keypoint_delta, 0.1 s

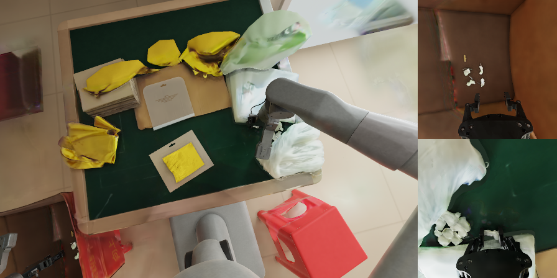R 181 684 186, 1 100 1, -100 1 9, 26. L -593 757 -307, 0 99 11, 93 -4 35, 49. Camera 703, -1 98 19, 100 1 0

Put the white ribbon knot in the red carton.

R500485500473500504525500499 L496467500517495507510504504
